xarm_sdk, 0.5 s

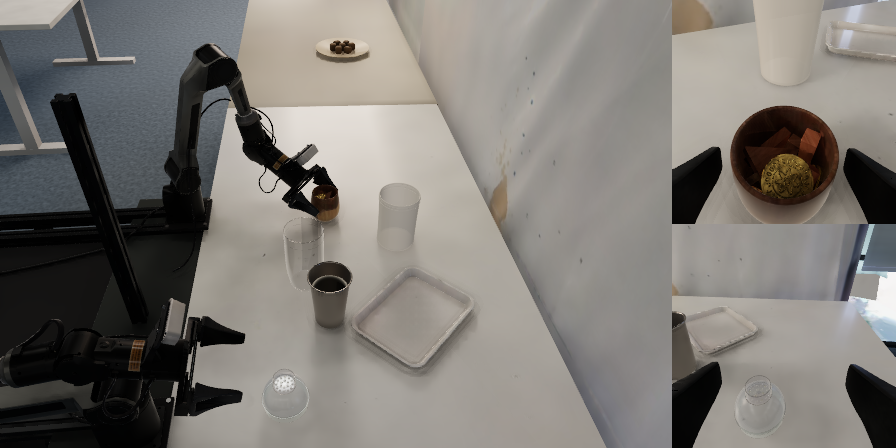R 179 -293 174, 97 3 -24, 3 -100 1, 100. L 345 293 53, 75 -45 -48, -51 -86 1, 100. Camera 299 -783 851, 6 77 -63, 100 -7 1
right.set_servo_cartesian([179.2, -292.7, 173.8, 178.8, -76.2, 3.1])
right.set_gripper_position(850)
left.set_servo_cartesian([344.8, 292.7, 53.3, 178.7, -61.1, -29.8])
left.set_gripper_position(850)

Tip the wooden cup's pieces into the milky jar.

left.set_servo_cartesian([345.2, 291.6, 54.8, 180.8, -61.3, -31.9])
left.set_gripper_position(502)
